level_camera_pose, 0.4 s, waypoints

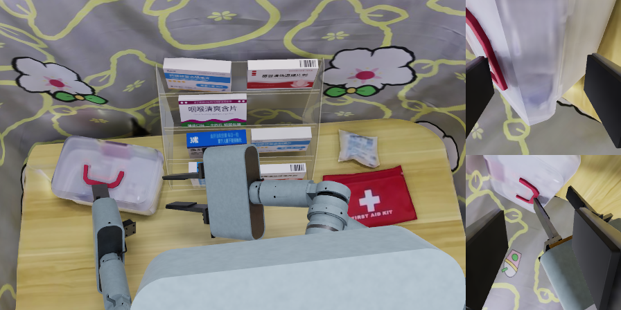R -108 800 215, -83 54 16, 9 42 -90, 45. L -272 900 214, -34 60 72, -11 74 -66, 68. Camera 1020, 0 94 34, 100 0 0
R473700304417554516509542410045 L432725303466560572489574434068

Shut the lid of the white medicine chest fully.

L432728303466560573488574434068
